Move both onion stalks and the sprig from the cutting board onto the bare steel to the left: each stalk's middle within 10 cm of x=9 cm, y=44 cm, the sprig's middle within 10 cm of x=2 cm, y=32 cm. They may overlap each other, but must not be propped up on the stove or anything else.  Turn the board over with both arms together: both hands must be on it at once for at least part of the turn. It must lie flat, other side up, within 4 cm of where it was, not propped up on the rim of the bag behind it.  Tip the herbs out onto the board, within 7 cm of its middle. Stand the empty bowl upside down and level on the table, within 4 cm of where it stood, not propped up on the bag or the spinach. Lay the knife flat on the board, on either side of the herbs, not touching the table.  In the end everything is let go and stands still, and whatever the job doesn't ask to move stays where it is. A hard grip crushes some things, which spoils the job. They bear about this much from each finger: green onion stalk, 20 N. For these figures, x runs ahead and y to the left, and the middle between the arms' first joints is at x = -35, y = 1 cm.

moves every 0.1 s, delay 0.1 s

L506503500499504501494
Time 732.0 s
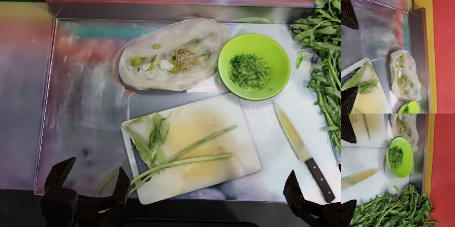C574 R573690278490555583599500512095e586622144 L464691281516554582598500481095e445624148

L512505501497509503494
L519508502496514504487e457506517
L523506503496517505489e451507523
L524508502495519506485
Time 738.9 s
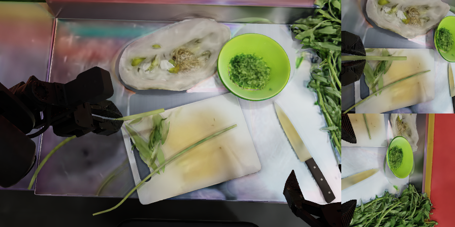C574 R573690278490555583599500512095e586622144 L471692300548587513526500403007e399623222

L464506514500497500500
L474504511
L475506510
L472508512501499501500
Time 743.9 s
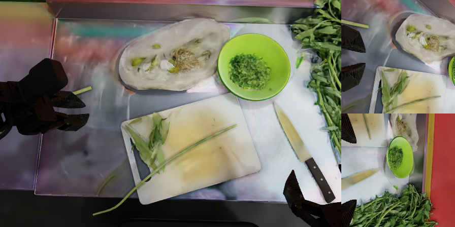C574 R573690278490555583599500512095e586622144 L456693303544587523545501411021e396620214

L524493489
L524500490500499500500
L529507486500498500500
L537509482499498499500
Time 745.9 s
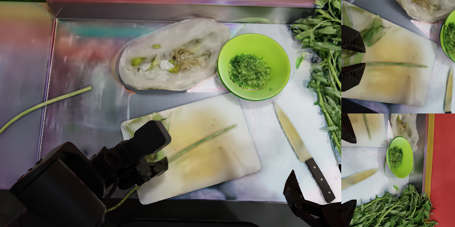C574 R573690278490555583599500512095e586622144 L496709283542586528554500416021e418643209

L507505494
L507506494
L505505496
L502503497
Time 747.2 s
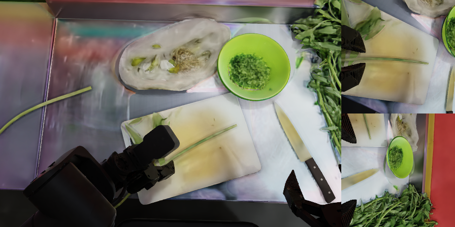C574 R573690278490555583599500512095e586622144 L500713282542587527555500416021e421645208

L507511504
L505509505
L504508504
L504506504
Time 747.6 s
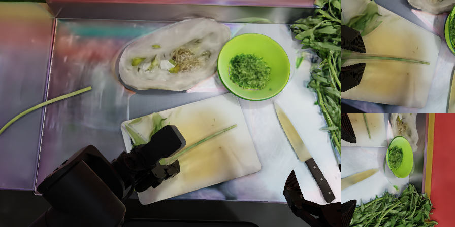C574 R573690278490555583599500512095e586622144 L502717283542587527555500417021e424647209

L504506503
L504506503
L503505503
L502504503
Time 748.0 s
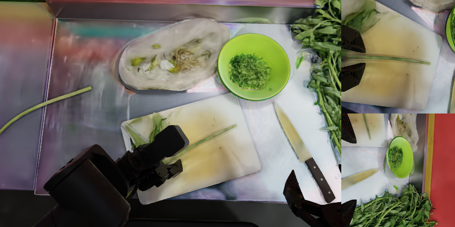C574 R573690278490555583599500512095e586622144 L503720283542587527555500417021e425648210

L501502503501500500495
L501501502500500500495
L500501500500500500490
L500501499500500500491
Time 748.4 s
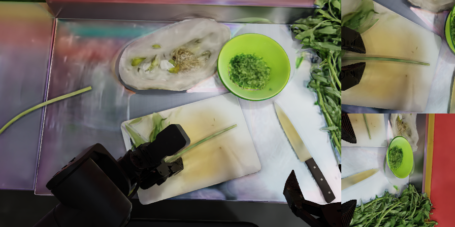C574 R573690278490555583599500512095e586622144 L504720284542586528555500417016e425648210

L500502498500500500492
L500502498499500500493
L500502498
L500502497
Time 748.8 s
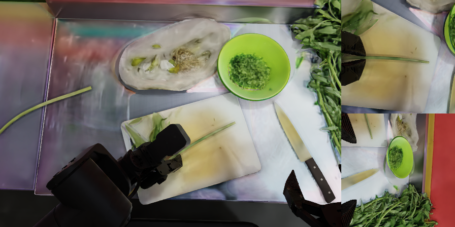C574 R573690278490555583599500512095e586622144 L504720285542586529555501417005e425648210

L500502497
L500502497
L500502497
L500502497499500500506
L500502498
L500502498
L500502497
L500502497
L500502498
L500502498
L500502497
L500502497
L500502498
L500502498
L500502497
L500502497
L497491499
L493480500
L477469514502499500500
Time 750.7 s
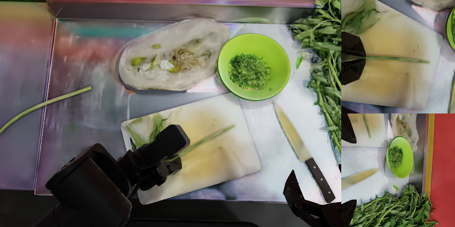C574 R573690278490555583599500512095e586622144 L503718282542587526555498416005e423647211

L463463524503498500500
L454463527503497501500
L455463527503498501500
L454464527502498501500
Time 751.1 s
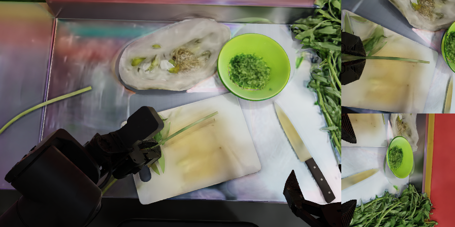C574 R573690278490555583599500512095e586622144 L488705290541587526556498417005e415641213

L454464527502498501500
L458471525503498501500
L463478522503498500500
L466483518
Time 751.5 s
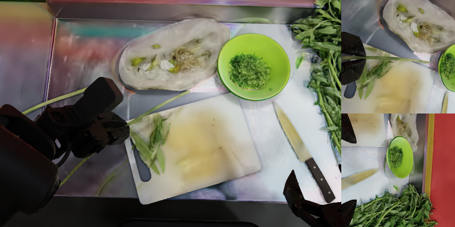C574 R573690278490555583599500512095e586622144 L472695298541587528558498419005e407634215

L478489513
L477494514502499501500
L472496515
L462497519502498501500
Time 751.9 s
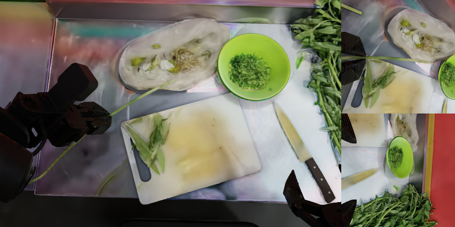C574 R573690278490555583599500512095e586622144 L462693303541587528559499419005e403630214

L476497513
L478502512
L473505514501499500500
L464507517
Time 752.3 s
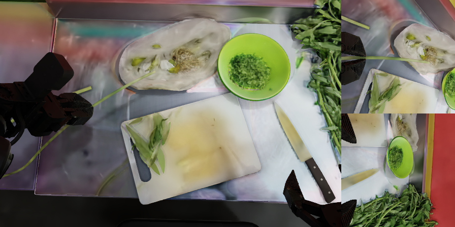C574 R573690278490555583599500512095e586622144 L452694308541587529560499420005e400626214

L477503512
L477503513501498501500
L472504516
L465507518
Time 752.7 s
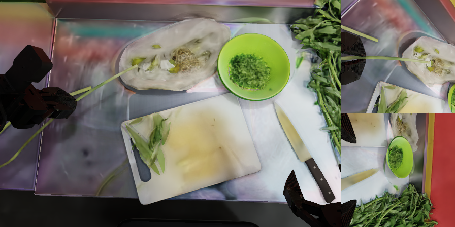C574 R573690278490555583599500512095e586622144 L442697312540587530561499421005e399625215

L478504512
L478504512501499501500
L473505516502499501500
L465507518
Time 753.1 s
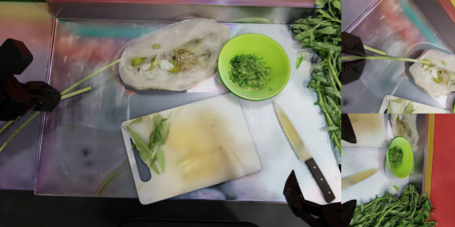C574 R573690278490555583599500512095e586622144 L432701317539587530562499422005e399624217

L479503512
L481508511501499500500
L478515514
L472520514
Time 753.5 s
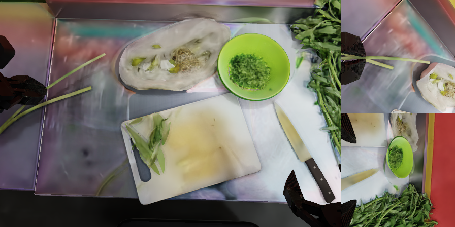C574 R573690278490555583599500512095e586622144 L422706321539587531563499422005e400624220

L484510511
L490511509501499501500
L493514509
L493517506
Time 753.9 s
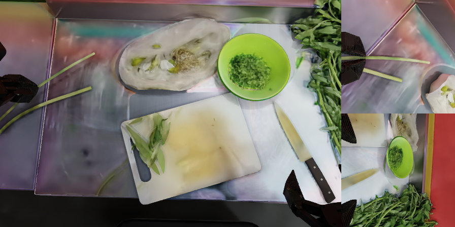C574 R573690278490555583599500512095e586622144 L417713324538587531564500423005e402626224

L494512507
L495509506
L496506506
L497505506
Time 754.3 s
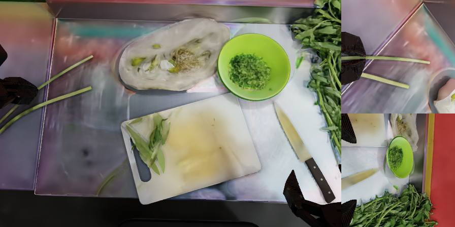C574 R573690278490555583599500512095e586622144 L414718325538587531564500423005e405628227

L499502505
L500502505
L500503504
L501504504
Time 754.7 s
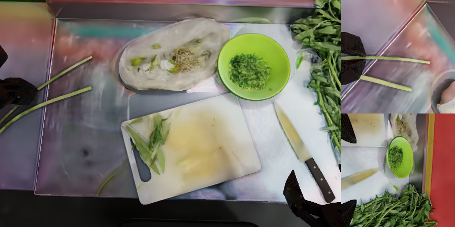C574 R573690278490555583599500512095e586622144 L414721325538587531564499423005e406629228

L501503504
L501500505501500500517
L501499504501500500517
L501499503501500500513
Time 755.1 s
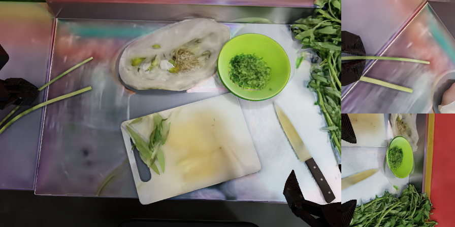C574 R573690278490555583599500512095e586622144 L414722326539587531564499423016e407630229

L500499503501500501506
L500498503
L500498502
L500498502
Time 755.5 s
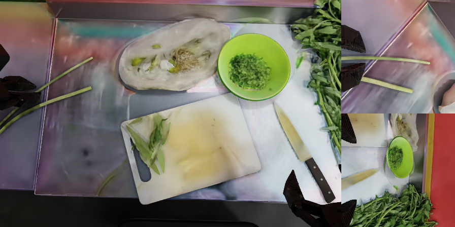C574 R573690278490555583599500512095e586622144 L414722326538587532564500423021e407630229

L500498502
L500498502
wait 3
L498488496
L498475493500499500500
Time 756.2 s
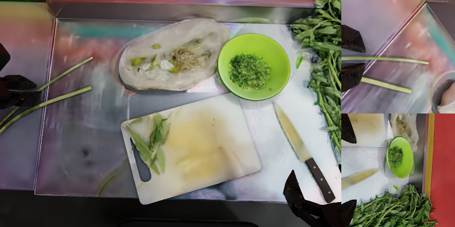C574 R573690278490555583599500512095e586622144 L414720326538587532564500423021e405629226

L513468486501493499500
L530468480502489499500
L541471474501489499500
L542471474501488499500
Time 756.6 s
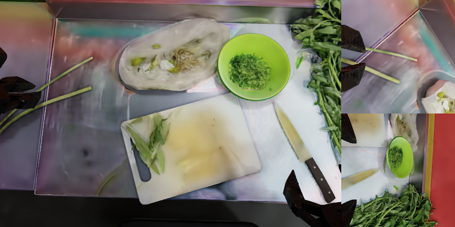C574 R573690278490555583599500512095e586622144 L422707319533586539575501434021e402628215

L543470476502487499500
L543470476502487499500
L544469478502487498500
L545468479503487498500
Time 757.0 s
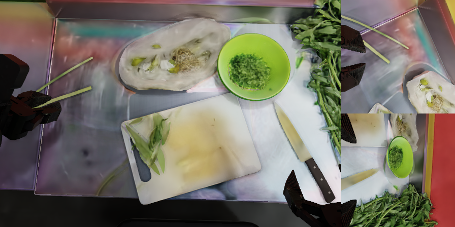C574 R573690278490555583599500512095e586622144 L437696309524585546587502451021e409635204

L541476482503488498500
L538485485503490498500
L534489487503490498500
L528498484501489499510e510505492
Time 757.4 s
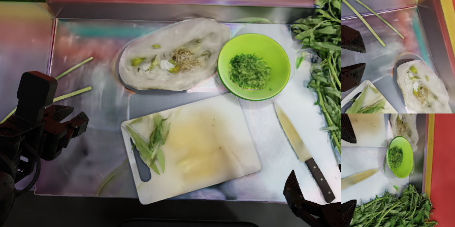C574 R573690278490555583599500512095e586622144 L452689301518583553593502464021e422645199

L529505482501487499510
L535510479500487498507
L539515479500490497510e529508476
L533518483501491498509e514499473
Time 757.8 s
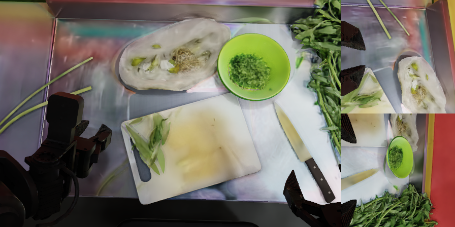C574 R573690278490555583599500512095e586622144 L462691295507581558598503483031e432649192

L533522480500492498507
L534522480499492498510
L535522480500492498509
L534521481500492498506e509495480
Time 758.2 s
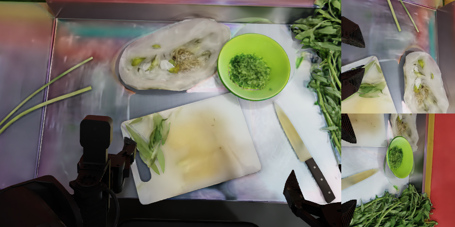C574 R573690278490555583599500512095e586622144 L472699289499580560600503497043e438648182

L535523478499492498510e508495484
L532522481500493498509
L530519482499494498507
L522515486499495498500
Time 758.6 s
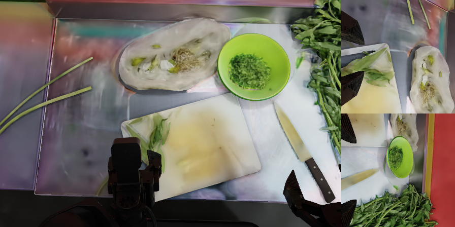C574 R573690278490555583599500512095e586622144 L483707282493580560600502509052e442647176

L519511490500496498507e502500498
L515510491500496499507e497500502
L514509492500498500505
L512507495500498500500
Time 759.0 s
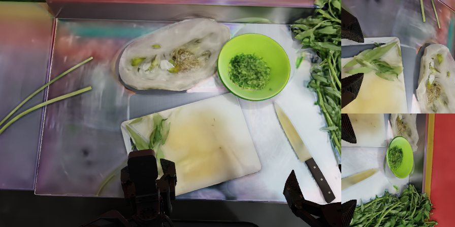C574 R573690278490555583599500512095e586622144 L488710279490579560599501515058e444647175

L510506496
L509505496500498499500e495501505
L508504496e492501506
L508505497500499500500
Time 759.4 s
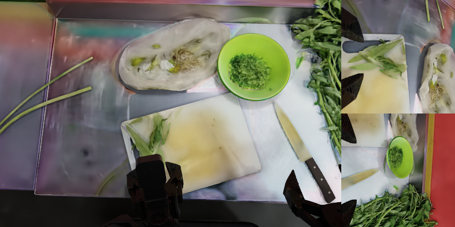C574 R573690278490555583599500512095e586622144 L491712277488579560598501518058e444647175

L508504497
L506502498
L503501499e495501504
Le495501504
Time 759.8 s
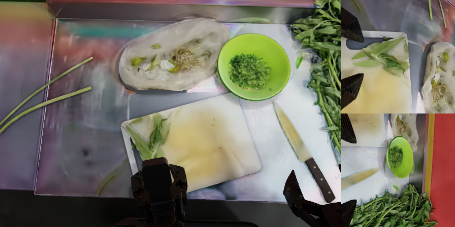C574 R573690278490555583599500512095e586622144 L492713276488579560598501519058e444648176

L502500500
L503500500
L502500500
hold
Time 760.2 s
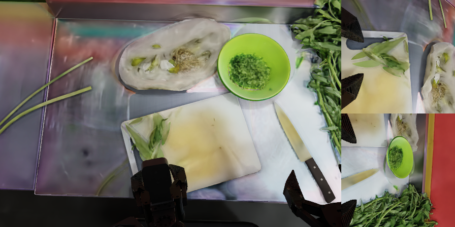C574 R573690278490555583599500512095e586622144 L492713276488579560598501519058e443648177

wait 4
L499508506
L498515510500499499500
L497512509
L497509508e494504512
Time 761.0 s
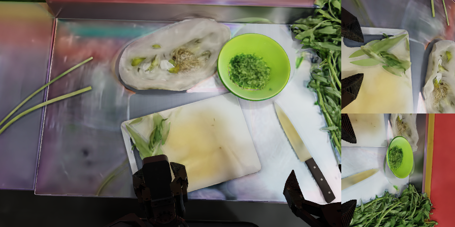C574 R573690278490555583599500512095e586622144 L492717279488580559598500519058e443649179

L498509508e492504514
L497508508
L498507506
L499506504
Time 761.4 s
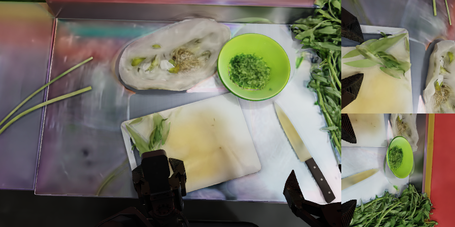C574 R573690278490555583599500512095e586622144 L492721281488580559598500519058e442650183

L499505504
L499504504e494502510
L499501502499499500493e492501509
L498499500499500501493
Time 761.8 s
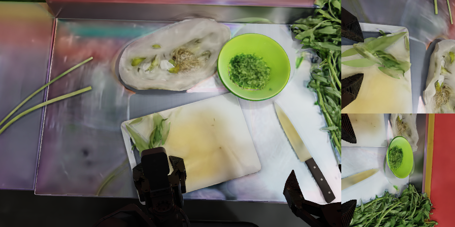C574 R573690278490555583599500512095e586622144 L492722282488580559598499520058e441650185

L498499499500501501486
L499499498500500501489
L499500497500500500483
L499501497500500500487
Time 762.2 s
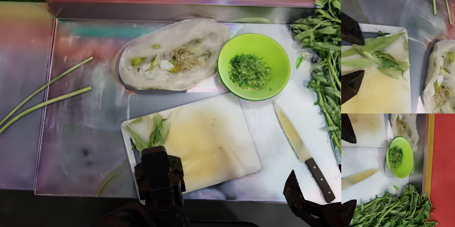C574 R573690278490555583599500512095e586622144 L492721283488580559598500520044e440651186

L500501498499500500484
L500502498499500500488e496500503
L500502498499501500489e495500503
L500502498500501501489
